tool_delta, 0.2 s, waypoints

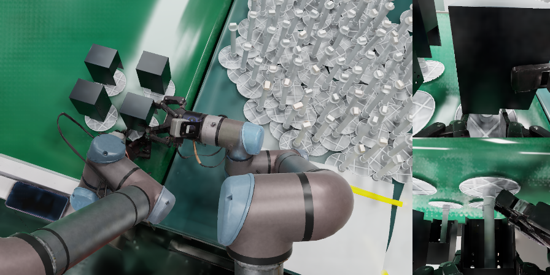R -164 979 466, -94 17 30, -30 4 -95, 63. L -195 1061 452, 24 56 79, 96 0 -29, 44. Camera 1099, 0 93 38, 100 0 0

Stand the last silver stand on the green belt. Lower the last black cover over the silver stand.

R499504500499500504524 L496501489500497500501
